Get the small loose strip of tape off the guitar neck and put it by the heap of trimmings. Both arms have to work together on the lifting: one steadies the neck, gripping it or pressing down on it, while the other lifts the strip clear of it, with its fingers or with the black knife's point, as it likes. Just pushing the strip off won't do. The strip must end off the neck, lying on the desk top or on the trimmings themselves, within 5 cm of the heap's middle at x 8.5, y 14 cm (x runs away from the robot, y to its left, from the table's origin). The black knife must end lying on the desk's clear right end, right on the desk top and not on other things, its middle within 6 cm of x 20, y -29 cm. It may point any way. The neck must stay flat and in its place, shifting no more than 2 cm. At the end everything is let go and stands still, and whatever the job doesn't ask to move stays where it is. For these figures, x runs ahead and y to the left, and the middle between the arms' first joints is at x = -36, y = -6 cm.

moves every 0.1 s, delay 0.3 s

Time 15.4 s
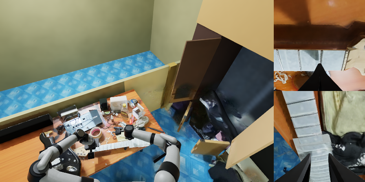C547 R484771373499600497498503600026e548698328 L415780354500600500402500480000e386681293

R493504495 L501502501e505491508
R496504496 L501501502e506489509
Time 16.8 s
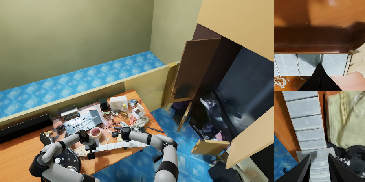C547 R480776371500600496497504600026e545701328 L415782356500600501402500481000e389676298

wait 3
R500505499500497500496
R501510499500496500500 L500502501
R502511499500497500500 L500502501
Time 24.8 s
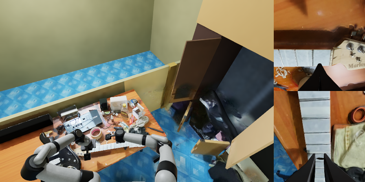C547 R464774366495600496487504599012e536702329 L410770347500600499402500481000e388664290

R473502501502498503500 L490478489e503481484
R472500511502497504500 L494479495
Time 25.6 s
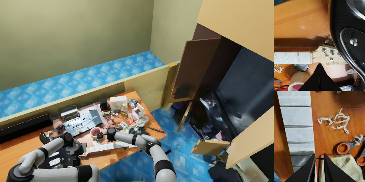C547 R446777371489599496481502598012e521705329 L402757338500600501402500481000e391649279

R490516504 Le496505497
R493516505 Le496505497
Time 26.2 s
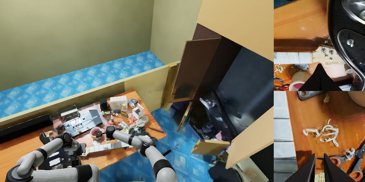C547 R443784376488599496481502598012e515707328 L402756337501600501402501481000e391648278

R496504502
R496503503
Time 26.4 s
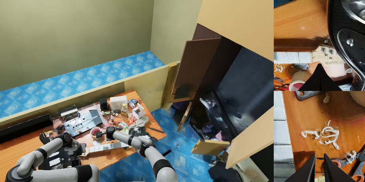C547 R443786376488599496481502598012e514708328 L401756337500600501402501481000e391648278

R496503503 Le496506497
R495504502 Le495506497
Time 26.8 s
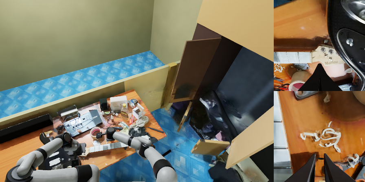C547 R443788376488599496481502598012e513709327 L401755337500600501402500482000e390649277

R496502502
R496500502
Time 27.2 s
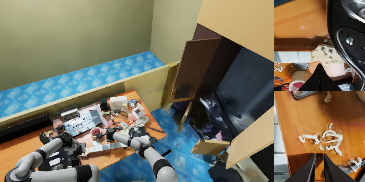C547 R443790376488599495481502598012e513710327 L401755337500600501402500481000e389650277

R496499502
R496499502
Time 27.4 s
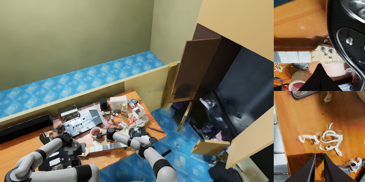C547 R443790376487599495481502598012e513710327 L401755337500600501402500481000e389650276

R496499502
R496499502
R496499502
R497499501
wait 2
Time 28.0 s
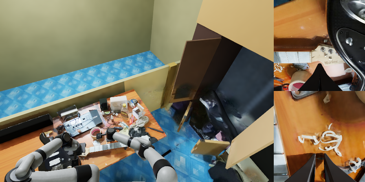C547 R442790376487599496480501598012e512710327 L401755337500600501402500481000e389650276

hold
R500500501500500500514
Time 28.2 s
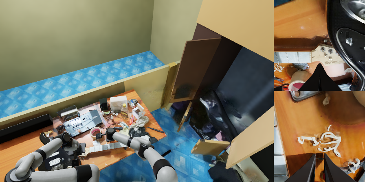C547 R442790376487599496480501598012e512710327 L401755337500600501402500481000e389650276

R500500501500500500511
R499500500500500500507
hold
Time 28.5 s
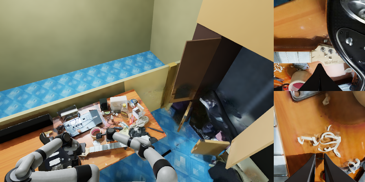C547 R442790376487599496480501598016e512710327 L401755337500600501402500481000e389650276

hold
hold
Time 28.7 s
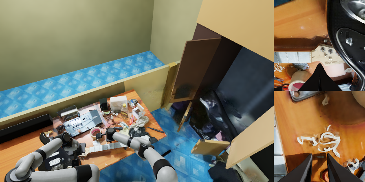C547 R442790377487599496480501598022e512710327 L401755337500600501402500481000e389650276

R501493500
R500485500
R500471499
R504463500
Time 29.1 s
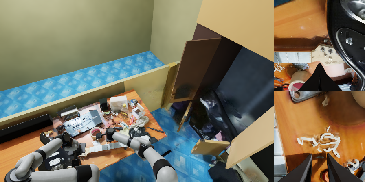C547 R441789376486599497480501598022e512710327 L401755337500600501402500481000e389650276

R509461498
R514463493
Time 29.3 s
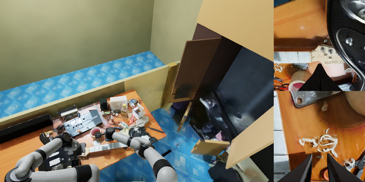C547 R440784376485599497480500598022e514708328 L401755337500600501402500481000e389650276

R518471490
R521478489
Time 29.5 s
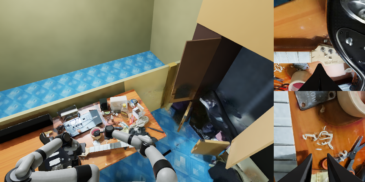C547 R440775376484599497480500598022e516705329 L401755337500600501402500481000e389650276

R519487490
R515493493
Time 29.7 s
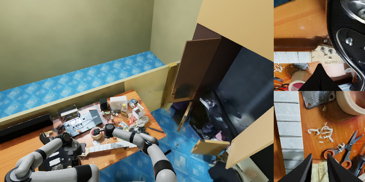C547 R442767375484599498480499598022e521702330 L401755337500600501402500481000e389650276

R509498495
R506501495
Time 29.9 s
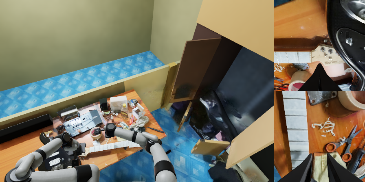C547 R445764373484599498480499598022e524700331 L401755337500600501402500481000e389650276

R503502495
R503502496
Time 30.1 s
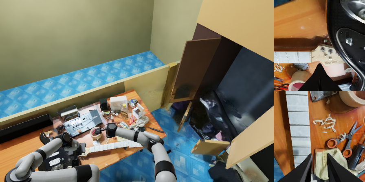C547 R446763373485599498480499598022e526699331 L401755337500600501402500481000e389650276

R503502496
R503502496
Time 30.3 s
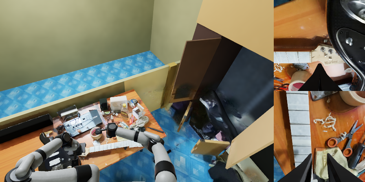C547 R446763373485599498480499598022e526699331 L401755337500600501402500481000e389650276

R503502496
R503502496
R503501498
R502501499
hold
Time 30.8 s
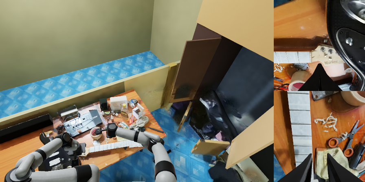C547 R447763372485599497480500598022e526699331 L401755337500600501402500481000e389650276

hold
hold
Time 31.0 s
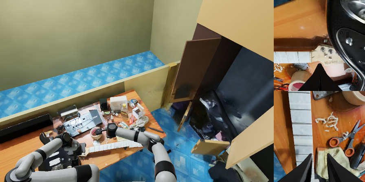C547 R447763372486599497480500598022e526699331 L401755337500600501402500481000e389650276

hold
hold
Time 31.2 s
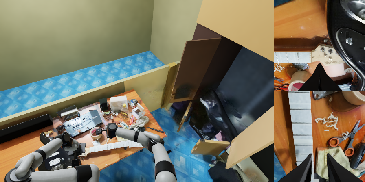C547 R447763372486599497480500598022e526699331 L401755337500600501402500481000e389650276

hold
hold
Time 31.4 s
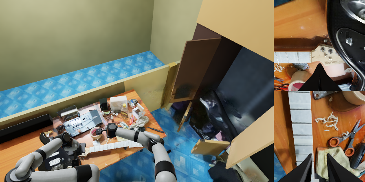C547 R447763372486599497480500598022e526699331 L401755337500600501402500481000e389650276

hold
hold
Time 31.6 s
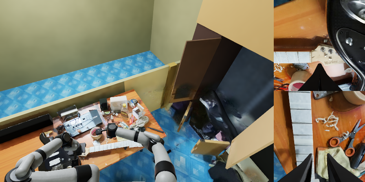C547 R447763372486599497480500598022e526699331 L401755337500600501402500481000e389650276

hold
hold
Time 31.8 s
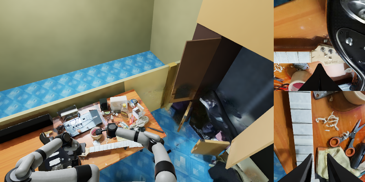C547 R447763372486599497480500598022e526699331 L401755337500600501402500481000e389650276

hold
hold
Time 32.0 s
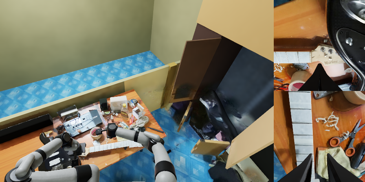C547 R447763372486599497480500598022e526699331 L401755337500600501402500481000e389650276

hold
hold
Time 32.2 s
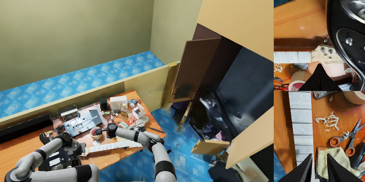C547 R447763372486599497480501598022e526699331 L401755337500600501402500481000e389650276

done
